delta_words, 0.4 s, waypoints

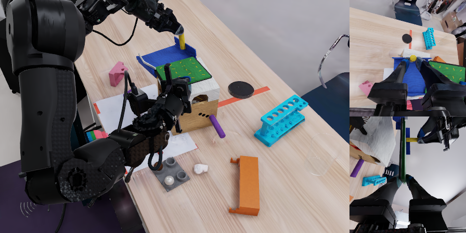R 28 532 613, 37 14 92, -15 -97 21, 7. L 12 516 793, 73 66 17, 44 -26 -86, 14. Camera 771, 0 73 69, 100 0 0

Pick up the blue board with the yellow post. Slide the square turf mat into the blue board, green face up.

R right 6 down 2 away 9 tipnear 1 ccw 5 tipleft 1 close 7 L close 14
